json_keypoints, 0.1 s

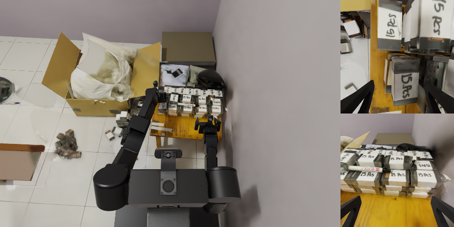R 442 -235 171, 94 -1 -34, -2 -100 0, 99. L 626 44 91, 28 -24 -93, -3 -97 24, 72. Camera -142 7 1247, 50 -2 -86, -1 -100 2
{"right": {"points": [328.8, -233.1, 211.5, 442.8, -175.5, 171.5, 440.8, -294.2, 171.0]}, "left": {"points": [591.9, 73.3, 202.7, 624.6, -0.2, 102.4, 627.5, 89.2, 80.2]}}

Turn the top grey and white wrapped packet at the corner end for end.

{"left": {"points": [593.2, 68.1, 206.6, 625.0, -6.8, 107.3, 629.1, 81.7, 84.1]}}
